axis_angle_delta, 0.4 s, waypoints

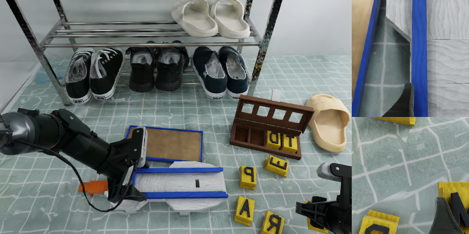R 170 -266 68, 48 -15 -86, -27 -96 2, 35. L 245 113 58, 0 -55 -83, -100 0 0, 74. Camera 2 35 527, 69 0 -72, -1 -100 0

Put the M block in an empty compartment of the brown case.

right position: 6.9 1.9 0.7; rotation: 0.93 -0.34 -0.15 1.3; gripper: 0.0
left position: 0.1 0.1 -0.2; rotation: 0.91 0.03 0.42 0.5; gripper: 5.0
